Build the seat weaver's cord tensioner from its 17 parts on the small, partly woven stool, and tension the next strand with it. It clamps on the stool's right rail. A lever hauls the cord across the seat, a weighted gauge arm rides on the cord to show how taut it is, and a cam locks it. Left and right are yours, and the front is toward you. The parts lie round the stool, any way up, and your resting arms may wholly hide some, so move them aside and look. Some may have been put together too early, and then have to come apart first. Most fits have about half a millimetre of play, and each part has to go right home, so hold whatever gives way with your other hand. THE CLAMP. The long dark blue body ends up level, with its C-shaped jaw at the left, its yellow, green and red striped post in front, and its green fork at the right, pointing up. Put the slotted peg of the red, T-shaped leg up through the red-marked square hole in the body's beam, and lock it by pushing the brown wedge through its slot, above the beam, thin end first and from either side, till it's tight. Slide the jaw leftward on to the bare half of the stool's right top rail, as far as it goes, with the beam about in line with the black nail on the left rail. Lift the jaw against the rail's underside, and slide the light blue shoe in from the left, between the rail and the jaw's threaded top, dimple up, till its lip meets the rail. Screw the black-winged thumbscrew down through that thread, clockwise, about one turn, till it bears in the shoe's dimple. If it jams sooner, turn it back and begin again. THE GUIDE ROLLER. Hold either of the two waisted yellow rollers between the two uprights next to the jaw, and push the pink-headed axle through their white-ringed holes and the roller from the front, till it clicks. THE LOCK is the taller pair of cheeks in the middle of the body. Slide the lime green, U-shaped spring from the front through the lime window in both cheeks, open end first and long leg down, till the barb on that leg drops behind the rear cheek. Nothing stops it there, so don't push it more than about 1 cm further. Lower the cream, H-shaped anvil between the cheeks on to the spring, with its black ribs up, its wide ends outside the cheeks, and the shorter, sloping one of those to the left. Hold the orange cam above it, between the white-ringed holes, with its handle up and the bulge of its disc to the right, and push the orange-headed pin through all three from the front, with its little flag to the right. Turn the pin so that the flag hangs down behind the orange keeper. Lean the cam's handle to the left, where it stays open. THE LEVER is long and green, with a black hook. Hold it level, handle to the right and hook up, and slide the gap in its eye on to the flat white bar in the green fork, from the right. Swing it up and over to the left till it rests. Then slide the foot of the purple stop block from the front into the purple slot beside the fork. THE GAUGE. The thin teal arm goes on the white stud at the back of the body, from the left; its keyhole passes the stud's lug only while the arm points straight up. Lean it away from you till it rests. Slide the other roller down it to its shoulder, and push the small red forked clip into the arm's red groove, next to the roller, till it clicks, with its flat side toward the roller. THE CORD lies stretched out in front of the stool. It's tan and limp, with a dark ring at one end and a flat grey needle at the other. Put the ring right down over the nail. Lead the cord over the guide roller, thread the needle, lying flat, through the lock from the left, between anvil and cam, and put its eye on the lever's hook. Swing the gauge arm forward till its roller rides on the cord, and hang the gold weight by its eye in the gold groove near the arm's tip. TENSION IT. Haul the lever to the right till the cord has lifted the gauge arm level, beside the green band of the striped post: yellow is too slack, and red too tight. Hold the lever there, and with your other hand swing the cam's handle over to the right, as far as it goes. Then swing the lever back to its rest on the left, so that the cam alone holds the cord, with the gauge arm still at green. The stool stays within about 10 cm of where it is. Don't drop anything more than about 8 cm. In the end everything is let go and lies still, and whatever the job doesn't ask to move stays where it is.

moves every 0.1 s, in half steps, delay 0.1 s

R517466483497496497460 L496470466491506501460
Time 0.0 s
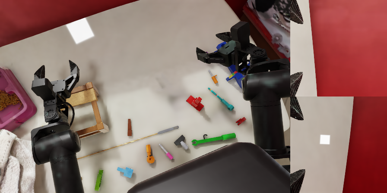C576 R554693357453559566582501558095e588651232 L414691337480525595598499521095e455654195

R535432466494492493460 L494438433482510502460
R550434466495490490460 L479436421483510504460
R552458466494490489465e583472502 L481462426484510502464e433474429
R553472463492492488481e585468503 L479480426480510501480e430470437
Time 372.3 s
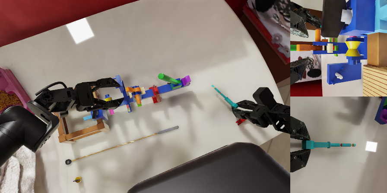C576 R593726296467587537572499569017e643589258 L480688302582551527469500595047e401610216

R496498500
hold
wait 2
R478490496504492506490 L475482499500500500483
R457480490506482513490 L449466498498500499483
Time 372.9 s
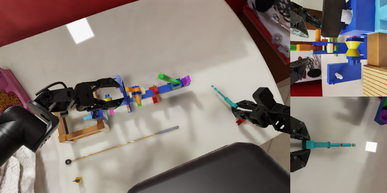C576 R591724297464586537571499571017e643588258 L478687302582551526469501595044e400609215

R451480481503480514490 L442462501500498500486
R455482485504482512490 L441470498500496500494
R450480485505480515490 L435480492498496499500
R451480483505482515490 L433484491497496501500
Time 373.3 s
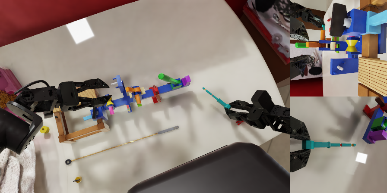C576 R582720294452581534561503579017e643589258 L467681301582551527468502595031e397605211

R449480482507480516490 L439490481490490498500
R440476479508476518490 L446492466484484496500
R458484488506484513490 L465500469488488498500
R454482491505484515490 L491502469486486497500
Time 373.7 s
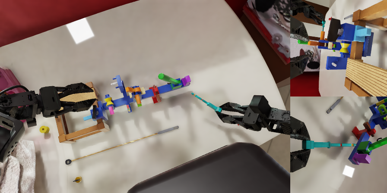C576 R570716290437572529547505588017e643591256 L454679296580552530460510591030e394601204

R440476488508480518490 L508504462481482495500
R452482492508486514490 L510504463484488496500
R449484493507488516490 L521504467484488496500
R438482489508484518490 L532506467482482497500
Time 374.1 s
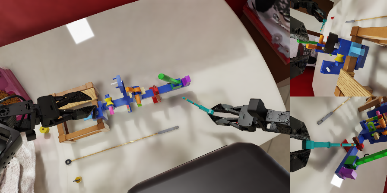C576 R561712287428565524537506593017e643595254 L456680291578553532451520585030e393598198

R445484492507488516490 L532504467484486496500
R445484492507490516490 L538502469485486494500
R434484487510488519490 L543506472482484495500
R438486489508490518490 L544506470482488495500
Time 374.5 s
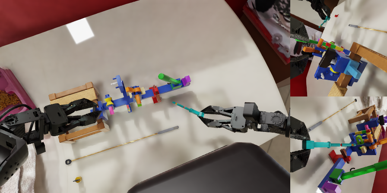C576 R550709284419555520527505596017e642602250 L462681286575555536441531575030e393596194

R438490489508494518490 L543506472482486495500
R432492487509494521490 L547508473482484495500
R431492484507494520490e473558485 L550508470482486495500
R430494486507496520490e468558488 L549508474482486495500
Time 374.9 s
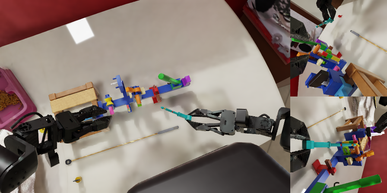C576 R537707281411542518521502598017e638613245 L470682281573558538434541563030e393595193

R428494487509498521490 L548508476482486495500
R423494483508498523490 L552508475482486495500
R423494483508498523490 L554508476482486495500
R424496486508498523490 L556510477483486494500
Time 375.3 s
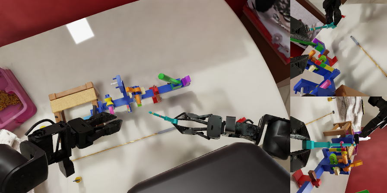C576 R523705277405527518518499598017e631624241 L478683278569561539429550549030e393596194

R423496483507498522490 L556510477483486494500
R452498492504500512490 L562512479481484495500
R479500498 L563512481481484495500
L556510483485488494500
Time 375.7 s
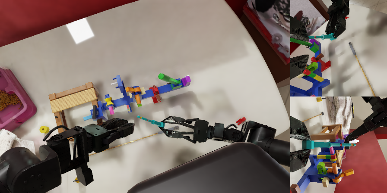C576 R512704274403516518518498598017e622634238 L489685275566564540425557533030e394600196

L543514489487490495500
L535514492489492496500
L527514496493494497500
L521512495493494497500
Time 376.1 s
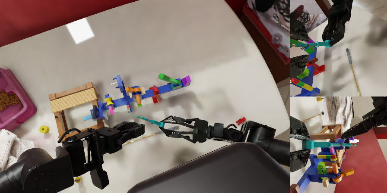C576 R512705274403516518518498598017e622635238 L496688273565565539424562522030e395604200

L519510495494496498500
L519508496494496498500
L517510496494496498500
L517510496494496498500
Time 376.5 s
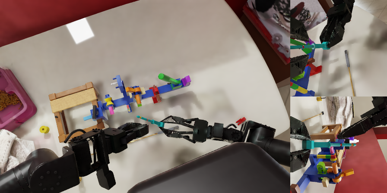C576 R512705274403516518518497598017e622635238 L499689273564566539425563517030e396606202

L515508495496496500500
L510504497
L508500495
L506502496
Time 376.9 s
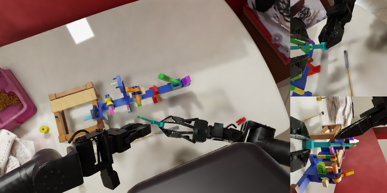C576 R512705274403516518518497598017e622635238 L501690273563567539424563514030e397608203

L506502496
L503502497
L503502497
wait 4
L510510506498500493500
L519518512499500491500
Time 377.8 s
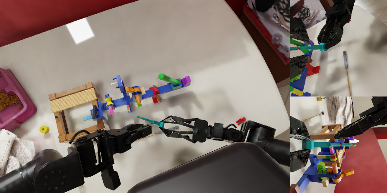C576 R512705275403516518518497598017e622635238 L502691273565565539426565514030e398609204

L518522509498500493500
L517516506
L512514507
L510510506
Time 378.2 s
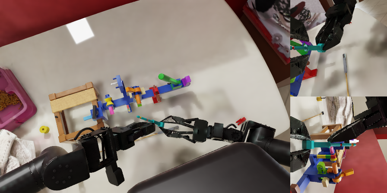C576 R512705275403516518518497598017e622635238 L506694275567564539428568514030e399612207

L507508503499500497500
L507508505
L509510505
L511508504
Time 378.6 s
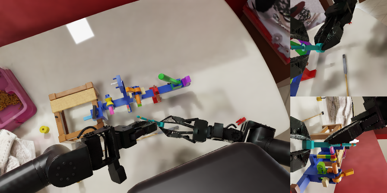C576 R512705275403516518518497598017e622635238 L507696276567563538428568513030e401614208

L507506503
L502504501
hold
L500500500500500500470
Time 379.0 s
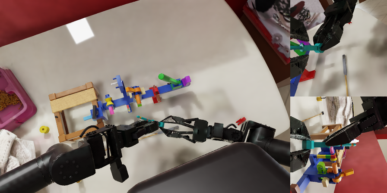C576 R512705275403516518518497598017e622635238 L508697277567563538428569513030e401615209

L500500500500500500470
L500500500500500500478
L500500500500500500486
L500500500500500500486
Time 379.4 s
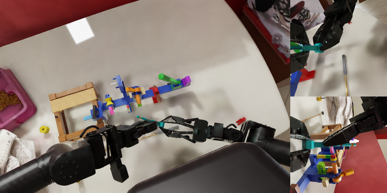C576 R512705275403516518518497598017e622635238 L508697277567563538428569513015e401615209

L500500500500500500486
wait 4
R500500500500500500515
R500500500500500500515
R500500500500500500513
R500500500500500500506
hold
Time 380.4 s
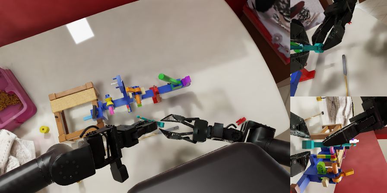C576 R512705275403516518518497598030e622635238 L508697277567563538428569513015e401615209

hold
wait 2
R520496497
R537492493
R537498493
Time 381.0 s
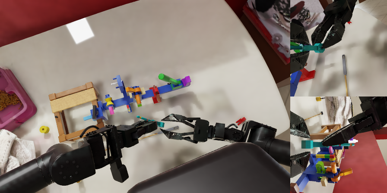C576 R513703274403515518517497598031e623634238 L508697277567563538428569513015e401615209

R529496492
R526492495
R526492495
R521494495
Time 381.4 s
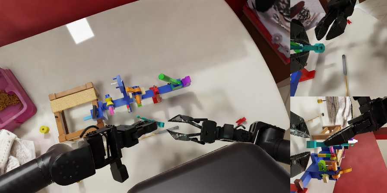C576 R519702273403515518517497598031e626631238 L508697277567563538428569513015e401615209

R517494496
R517496496
R517494496
R517496496
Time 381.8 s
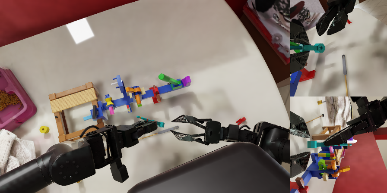C576 R522700273403515518517497598031e628629238 L508697277567563538428569513015e401615209

R511496498
R507500498
hold
hold
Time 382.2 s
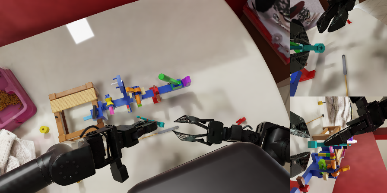C576 R524700273403516518517497598031e630626239 L508697277567563538428569513015e401614209

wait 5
R525486501500494494500 L493472506505508504490
R548472504503488486500 L486442509508514507490
R561468504505486482500 L479428520509514510490
R564484506503484482500 L470438527511516511490
R570500508503482480500 L462448531513520511490
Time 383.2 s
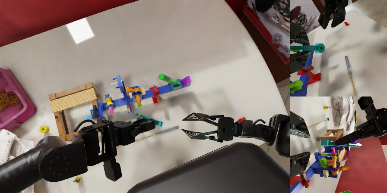C576 R534695273404525509508494600031e637615245 L505686278568565533427563525016e398608211

R568506513505484481500 L460458532513518511490
R568510513505484481500 L457466533513516511490
R570514512503484480500 L456472530512518513490
R573516517504486478500 L455474532512518513490
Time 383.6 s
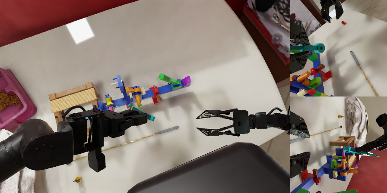C576 R546697275407537501497492600031e641605250 L499681282567568530427556538016e396601213

R571514521505484481500 L455478534512518513490
R571516521505484481500 L455484532510518513490
R570518523505486481500 L457484533511520511490
R569518520505484481500 L457486533513520511490
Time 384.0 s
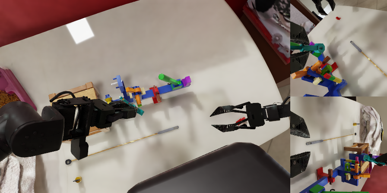C576 R562701278414551491484490598031e642598255 L489677287565572524429546554016e396596216

R571520521506484479500 L455490532512518513490
R570518523506484479500 L456492530510518513490
R571520521505484481500 L456496530510518513490
R571520521505484481500 L457500528510518513490
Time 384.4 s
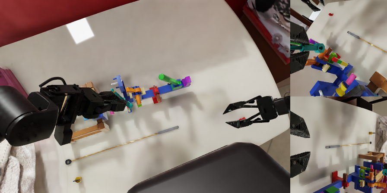C576 R575704281423561484472491596031e642595258 L481676292562575522433536565016e396593219

R569520522505486481500 L458502527510520513490
R569520522505486481500 L458506527510520513490
R569522522505484481500 L459510529511518511490
R567524521505484481500 L459510527509518510490
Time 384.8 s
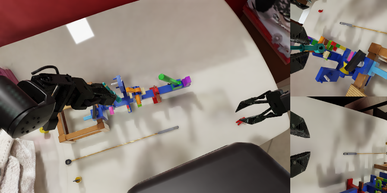C576 R590709284434572477461493592031e642595259 L473677298559579519441525577016e396590222

R562526522505486481500 L459516527508518512490
R563528520505484481500 L461518530510520513490
R561528519505484482500 L464520527510520513490
R543544517506488485500 L463530529510518513490
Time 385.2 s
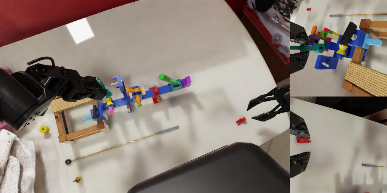C576 R604714286449581472449497586031e640598259 L464681303554582516452515586016e398590225

R529558509505490487500 L468536528510520513490
R518556503502490488500e482542508 L471538525509518510490
R504530506502496494500e487520510 L491540518506512507490
R496508509 L503540514502508505490
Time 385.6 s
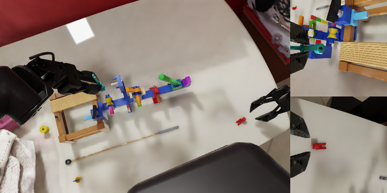C576 R611725287459586471443501582031e638605260 L458688310549586516463504593016e400592229

R498500506 L511534511501508503490
L507526509501506503490
L507522505
L507518505501502503490
